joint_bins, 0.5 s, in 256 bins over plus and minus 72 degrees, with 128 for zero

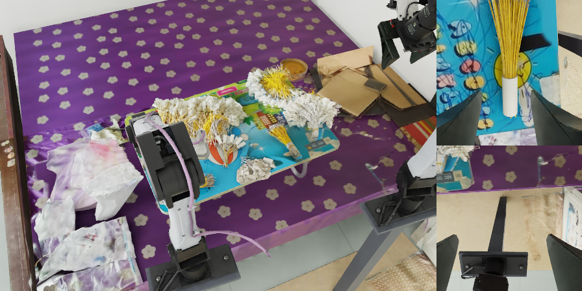R joints -11 86 110 -88 -6 -10, 274 -354 302, 43 2 -90, 0 -100 -2, 87. L joints 6 92 55 -58 30 100, 251 285 47, -3 -50 -87, -100 4 1, 47. Camera -376 360 977, 60 -19 -78, -30 -95 0

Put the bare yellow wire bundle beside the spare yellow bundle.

128 128 128 128 128 128 255 127 130 123 136 128 127 136
